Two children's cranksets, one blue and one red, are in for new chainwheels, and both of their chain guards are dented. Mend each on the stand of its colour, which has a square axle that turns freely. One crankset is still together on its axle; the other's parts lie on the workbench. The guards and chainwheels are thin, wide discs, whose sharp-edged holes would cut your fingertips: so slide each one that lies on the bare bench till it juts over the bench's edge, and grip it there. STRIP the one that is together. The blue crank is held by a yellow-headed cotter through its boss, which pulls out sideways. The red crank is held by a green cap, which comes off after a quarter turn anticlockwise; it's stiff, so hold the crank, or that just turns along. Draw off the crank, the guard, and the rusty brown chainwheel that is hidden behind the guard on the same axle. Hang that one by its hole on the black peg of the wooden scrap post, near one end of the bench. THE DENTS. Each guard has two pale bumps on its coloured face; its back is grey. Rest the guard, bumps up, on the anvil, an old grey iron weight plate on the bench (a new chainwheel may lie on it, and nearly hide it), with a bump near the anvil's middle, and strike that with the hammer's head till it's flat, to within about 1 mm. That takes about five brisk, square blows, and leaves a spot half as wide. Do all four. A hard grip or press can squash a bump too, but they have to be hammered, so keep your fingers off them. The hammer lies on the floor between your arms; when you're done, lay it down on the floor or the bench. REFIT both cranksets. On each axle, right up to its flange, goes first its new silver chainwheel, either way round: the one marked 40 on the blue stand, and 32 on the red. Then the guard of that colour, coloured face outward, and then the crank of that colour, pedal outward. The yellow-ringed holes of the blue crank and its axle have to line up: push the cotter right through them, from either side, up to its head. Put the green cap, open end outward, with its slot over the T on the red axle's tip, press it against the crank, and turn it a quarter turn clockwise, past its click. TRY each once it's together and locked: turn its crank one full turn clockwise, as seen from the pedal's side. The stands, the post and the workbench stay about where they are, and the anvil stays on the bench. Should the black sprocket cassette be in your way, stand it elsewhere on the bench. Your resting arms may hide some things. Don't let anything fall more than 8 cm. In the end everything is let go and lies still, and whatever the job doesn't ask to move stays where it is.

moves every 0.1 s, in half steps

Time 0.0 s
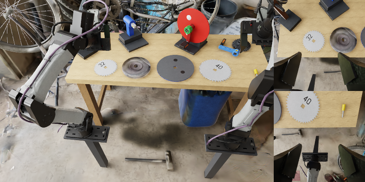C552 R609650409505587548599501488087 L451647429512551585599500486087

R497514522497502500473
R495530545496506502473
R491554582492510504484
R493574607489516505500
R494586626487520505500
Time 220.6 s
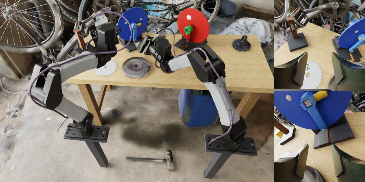C552 R493686479449495586574548547055 L452656457470509595595491530057

R489536526493500495500
R489546526490500493500
R489546529490500493500
R489542529490500493500
R495538521490500493500
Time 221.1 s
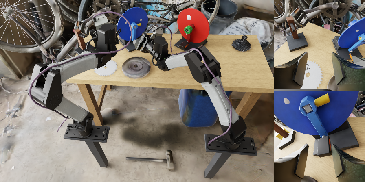C552 R490686484449493586574548547055 L452656457470509595595491530057

R502540511489500492500
R505542506489500492500
R507542505490500493500
R507538505492500494500
R507536505492500494500
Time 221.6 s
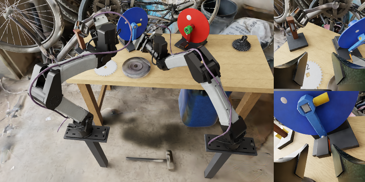C552 R490687485449495586574548546055 L452656457470509595595491530057

R505534503492500494500
R502526501493498495500
R498514499
R497502498
R498496499
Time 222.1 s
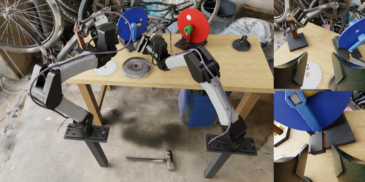C552 R490692485449500586575548545055 L452656457470509595595491530057

R498494499
R498494499
R500496500
R500494500
R500496500
R500496500
R500496500
R500496500
R500496500
R500496500
R500496500
R500496500
R502496501
hold
R500496500502502501460
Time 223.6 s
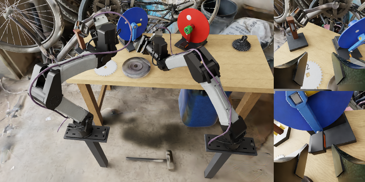C552 R490692485449500586575548545047 L452656457470509595595492530057

R500496500502502501460
R502496501502502501461
R502496501502502501469
R500496500502502501469
R500496500502500501469
R475492487
R451486473
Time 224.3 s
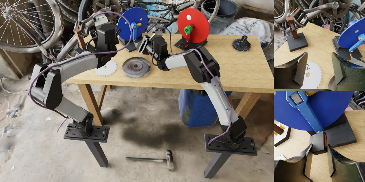C552 R490691485449500586575548545033 L452656457470509595595492530057

R437474465
R422460455
R422442455
R433432460
R449422469497502500490
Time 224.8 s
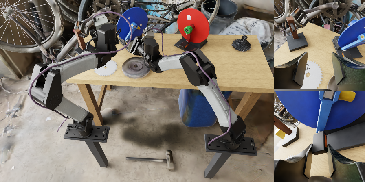C552 R478686479450498587575548545033 L452656457470509595595492530057

R456410469
R465392470
R475376473
R491364481
R507352490
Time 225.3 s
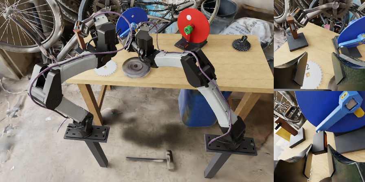C552 R472677476450503587577547543033 L452656457470509595595492530057

R524346500504498505490
R538338505507498507490
R559338517510500510490
R575340529512502511490
R595354543512504511490
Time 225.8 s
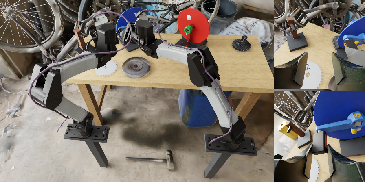C552 R473663475446505584575547546033 L452656457470509595595492530057

R608368552510506510490
R624394561509508509490
R632422566505512506490
R629464567503512502490
R614498561498508499490
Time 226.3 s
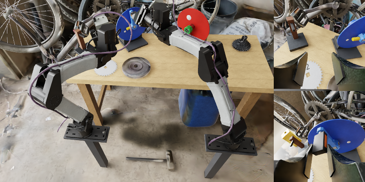C552 R492647487448497586574548547032 L452656457470509595595492530057

R590530546494504498490
R570542532
R556554525
R551562521
R540570516
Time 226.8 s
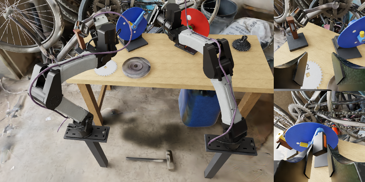C552 R507656495451500587576548543031 L452656457470509595595492530057

R531574515
R520578509502494501490
R513586506502494501490
R498594499
R485598494
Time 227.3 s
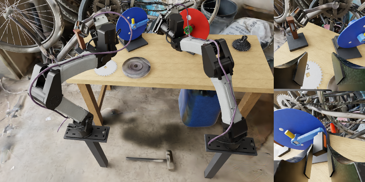C552 R511670497450499587576548544031 L452656457470509595595492530057

R470596486
R462592481
R452584474
R441580466
R430568460
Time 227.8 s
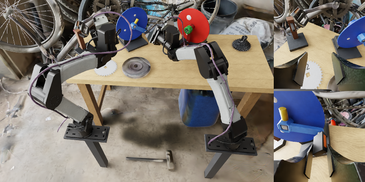C552 R505685494448499586575548546031 L452656457470509595595492530057

R422556455
R417538451499502502490
R418522449
R426504452
R434494458
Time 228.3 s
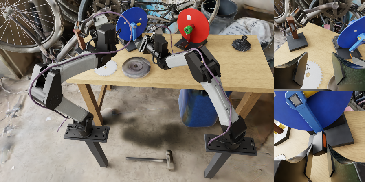C552 R489691485447501585575548546031 L452656457470509595595492530057

R458492473
R479496488
R492500494
R495500497
R495500497
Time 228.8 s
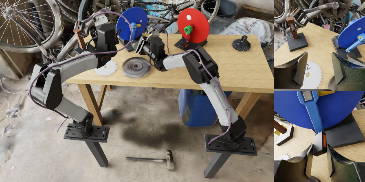C552 R486690483448499585575548546030 L452656457470509595595492530057

R495500497
R495500497
R495500497
R495500497
R495500497
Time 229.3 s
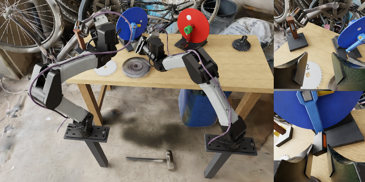C552 R486690483450499586576548544030 L452656457470509595595492530057

R495500497
R495500497
R497500498
R497500498
hold
R511504508
R526508516
R535508520
R538510522
R538510522
R533510519
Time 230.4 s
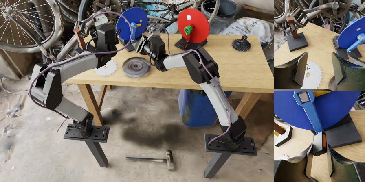C552 R488690484449500586576548545030 L452656457470509595595492530057

R527508514500500500523
R522506511500500500523
R522506511500500500521
R519512508
R510516503
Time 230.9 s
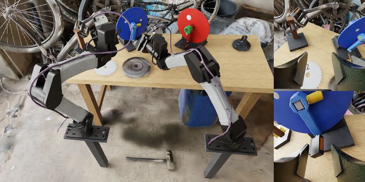C552 R491689486450497587575548545052 L452656457470509595595492530057

R501516496
R496514492
R505510472
R517508451497498500500
R526496440
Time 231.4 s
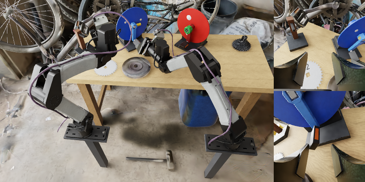C552 R494693482449499586576548545052 L452656457470509595595492530057

R529484438
R517484458
R505482476
R497482490
R497482490
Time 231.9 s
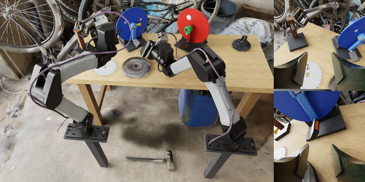C552 R497694477449499586575548545052 L452656457470509595595492530057

R497482490
R497482490
R496482492
R496484495
R495482497
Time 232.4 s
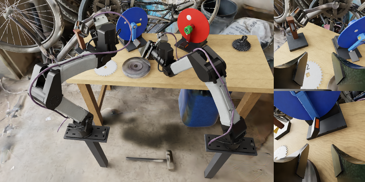C552 R497694476449501586575548544052 L452656457470509595595492530057

R498482499
R500482503
R500486503
R500492503
R500494503
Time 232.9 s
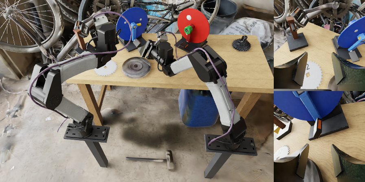C552 R496692475449500586575549545052 L452656457470509595595491530057

R500494503
R500494503
R500494503
R500494503
R500494503
R500494503
R500494503
R500494503
R500494503
R500494503
R500494503
R523484495503504500500 L529508504497510493500
R545474488502506501500 L559518507495520489500
R569464478500510500500 L604534512491534481500
R583458473500512500500 L642546517487546476500
R607454470500516500500 L671550518486556468500
R624456467498520499500 L681544518485560462500
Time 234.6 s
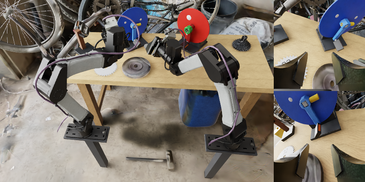C552 R508682469453499588577549542052 L470665459492518598598483511057

R637456459497522498500 L688540518484562460500
R640452454497522498500 L694534517485562455500
R642458451495522497500 L699528516486564454500
R641470450491522496500 L702522513487564452500
R631488453487520494500 L703516511489564450500
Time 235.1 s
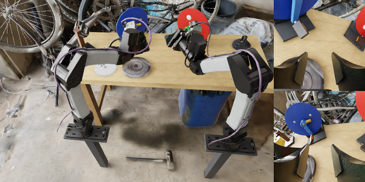C552 R535662459466491594580549534052 L501679463530530590591463481057

R619502457483518493500 L704512510490566449500
R593520465481514492500 L701514507490566449500
R571534472479510492500 L697514505490566449500
R539554483477504491500 L671510504493560451500
R520566492477500491500 L647504503494554454500
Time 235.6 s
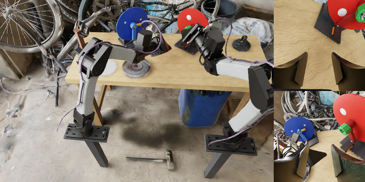C552 R551653454476489596583549526052 L532690467565527571569440459057

R508570499479498492500 L609492501498542462500
R506568499480498493500 L585480504502532470500
R506562499482498495500 L567474503503522478500
R506558499483498493500 L561474507504514483500
R503550500485498494500 L545480505504510488500
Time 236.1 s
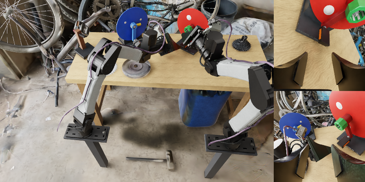C552 R552658453476495597584549523052 L543689469577519560555432451057

R500534500489496495500 L534490500501506491500
R497522500494496498500 L526498494500506493500
R496514502 L525498493500506493500
R496508502 L525498493502506494500
R496506502 L525498493502506494500
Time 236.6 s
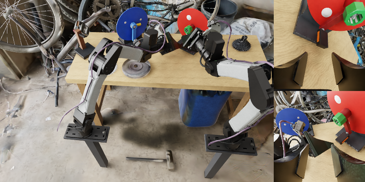C552 R552661453475499597584549522052 L545689470578518560553431451057

R498504503 L522498493501506496500
L513494495
L507490497
R500496500 L502492501
R500494500 L499496502
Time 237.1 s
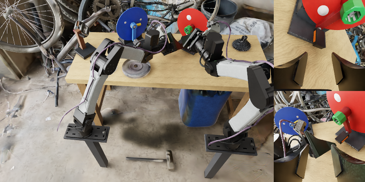C552 R552662453475500597585549522052 L547689469580516558551430449057

R500494500
R500494500
R500494500
R500494500
R500496500
R500496500
R500496500
R500496500
R500496500
R500496500
R500496500
R500496500
R500496500
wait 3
L508502506
L516504512
L523506516
L526520516
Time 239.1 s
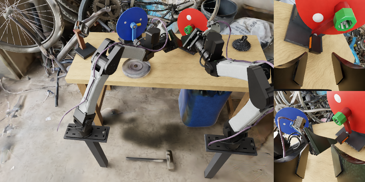C552 R552662453475499597584549522052 L549685471580512558549431447057

L525534513494500505500
L526540511493500507500
L527542510491500509500
L529542508491498509500
L520540502491498509500
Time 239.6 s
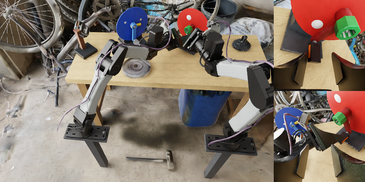C552 R552662453475499597584549522052 L554686475581511558548431446057

L511538498491498509500
L505538496491498509500
L504534498493498507500
L504534498493498507500
L504534498493498507500
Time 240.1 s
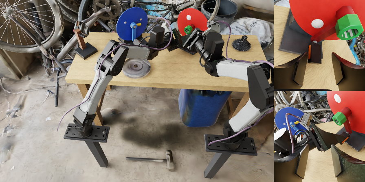C552 R552662453475499597584549522052 L555687474581512557548431446057

L502532497493498507500
L502522497494498505500
L500508500
hold
L498494503
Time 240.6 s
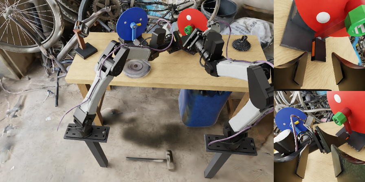C552 R552662453475499597584549522052 L555691474580516557551431449057

L499496502
hold
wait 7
R498502503501502513506 L500498500501500498460
R495506507503506524506 L500496500501500498460
R498514513505510545500 L500498500501500498460
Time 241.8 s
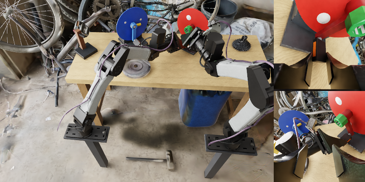C552 R552660454475495597581553523057 L555691474580516558551430449030

R501530520503514561500 L500498500501500498471
R501538523503518576500 L499498502501500498471
R503526524507520583500 L500498500501500498471
R507512522513522590500
R511506523515524594500
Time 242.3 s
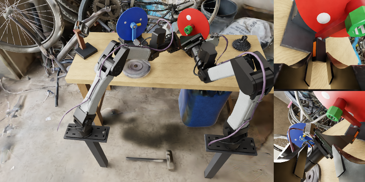C552 R551668459489487599554582517057 L555691474580516558551430449030

R514506522513526595500 L480494518
R515510520513526595500 L462492537
R519504525515526594500 L448482549
R521498532517526593500 L437474558502500501490
R522488535517524583500 L436458560
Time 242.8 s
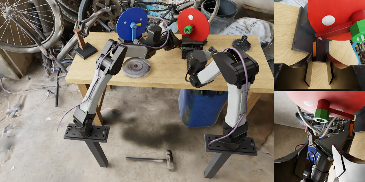C552 R552672464511482598508598517057 L550689480580515558550429449030

R521490532514520574500 L442448554
R522494531511516554500 L451440541
R521502532505512538500 L455434539
R517508534501508523500 L465442529504496505490
R517512539498506513500 L472450522505496503490
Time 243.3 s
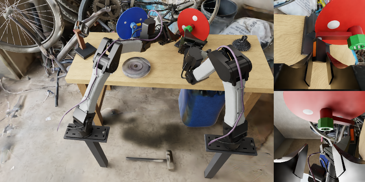C552 R554668469523478595481595526057 L544685485582517555548428450030

R512520531494504505500 L478456517506494502490
R512530525490506500500 L480458515506494502490
R507536517488504499500 L480458515506494502490
R505536518488504499500 L480458515506494502490
R503536517490504497500 L480458515506494502490
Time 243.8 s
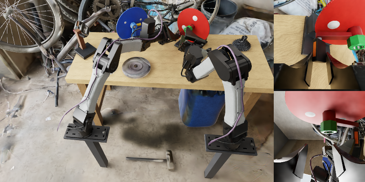C552 R555667470524477594479594528057 L544684485582518555549429450030

R503536517488504496500 L481460513507494500490
R505532513490504497500 L486466510507494500490
R507520507493502500500 L494478505
R505508503 L500492500
L505500496
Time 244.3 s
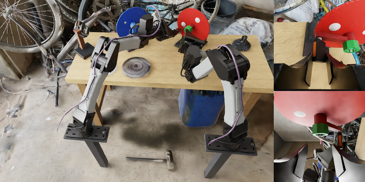C552 R556671472525482595481595523057 L541680487580517558551430450030

L507500497
L507500497
L507500497
L504500498
L504500498
L504500498
L504500498
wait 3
R499506512497500498500
R497516522493498495500
R499514529493498495500
R505514531493498495500
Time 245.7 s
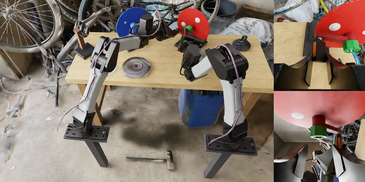C552 R556672475526482595481595523057 L541680487580517558551430449030

R506506529495498497500
R504502530
R503492524501496498500
R504484522503496500500
R500490514501494498500
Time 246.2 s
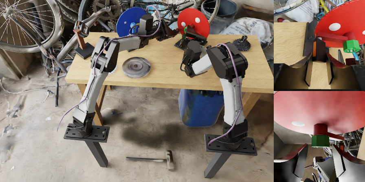C552 R559670479529481594481595525057 L541680487580517558551431449030

R494494508501494498500
R490504503497492498500
R489506502497492498500
R490504503497492498500
R489504502498492496500
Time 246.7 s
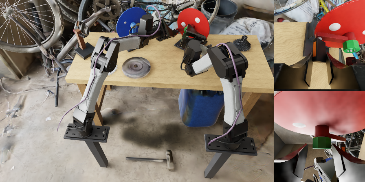C552 R559669480528481594481595525057 L541680487580517558551431449030

R492502501500494497500
R494500501
hold
hold
hold
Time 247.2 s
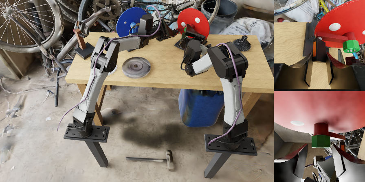C552 R558669480526481595481595524057 L541680487580517558551431449030

R503502500500500500460
R502502501500500500460
R500502500500500500460
R504496498502502501464
R503498500502502501464
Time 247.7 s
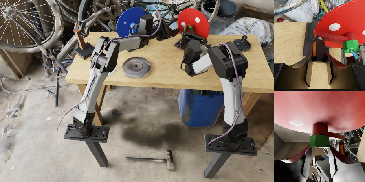C552 R558670480525482595481595523037 L541680487580516558551431449030

R503498500500502500464
R503498500491502491490
R503498500483502483490
R503500500472502470490
R503500500460502460490
R503502500453502452490
R503502500451502448490
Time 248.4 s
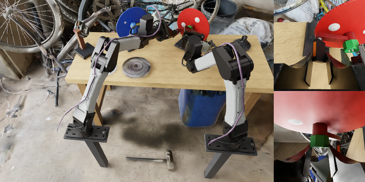C552 R558670481524493597495600509037 L541680487580516558551431449029

R501502498451502448490
R498500499449500447490
R500500497450500445490
R500500497450500445490 L503498500
R502500494452500447490 L504496498
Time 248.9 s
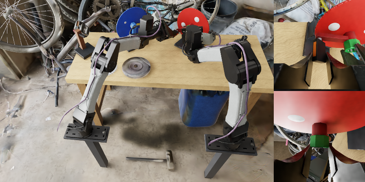C552 R557671481524512596523596482038 L541680488579517559552431450030

R503500492452500447490 L504496498
R504500491452500447490 L505496496
R504500491454500448490 L504498498
R503498490455500449490 L502496497
R504498491457502450490 L504496498
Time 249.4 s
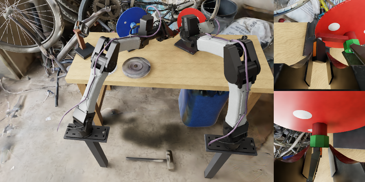C552 R558671481529532590548576457038 L541680488579517559552431450029

R507498490458504448490 L504496498
R509498491458504448490 L504496498
R509496491461504448490 L504496498
R508496489461504448490 L501498498
R508496489461502448490
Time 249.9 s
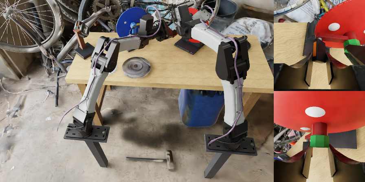C552 R558672481540546580566546441038 L541680488579517559552431450029

R508494489461502451490
R508494489466502454490 L504498498
R506494487472502460490
R505494489484502471490
R505494489492502480490
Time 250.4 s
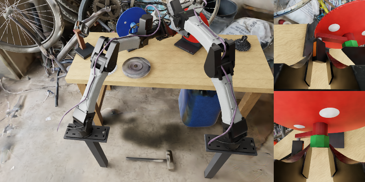C552 R558672480548552571573520435038 L540679488579516559552431449029

R504492491498502486490 L501506498
R503492492498504486490 L501506498
R503492492499504487490 L501506498
R504492491499504487490 L501506498
R505492493501502488490 L501506498
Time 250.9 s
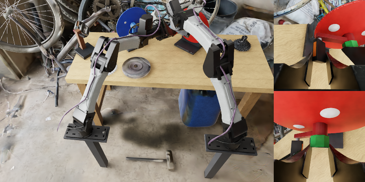C552 R558672480550551570574518435038 L540679488579516559552431449029

R505494493500502490490 L501506498
R505494493500502493490 L501506498
R505494493501502496490 L501506498
R505494493 L501506498
R505494493 L501506498
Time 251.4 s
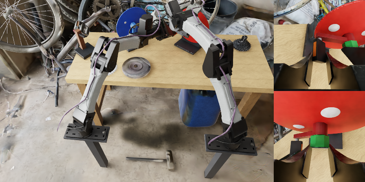C552 R558672480552549570574516434038 L540679488579516559552431449029

R503494495 L501506498
R503494495 L501506498
R503494495 L501506498
R503494495 L501506498
R503494495 L501506498
R503496495 L501506498
R503496495 L501506498
R503496495 L501506498
R503494495 L500506500
R502494497 L501504498
R502494497 L501504498
R502494497 L501506498
R501494498 L500506500
R501494498505500503490 L500506500
R504494498509500509490 L500504500
